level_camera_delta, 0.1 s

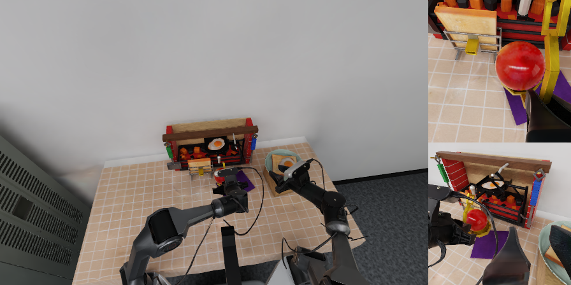R 218 674 425, -54 33 77, 82 1 57, 42. L 32 799 449, -13 70 71, 98 -2 19, 7. Camera 939, -2 76 65, 100 3 0

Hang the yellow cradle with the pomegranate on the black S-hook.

R500500500500500500499 L509505518501508502493
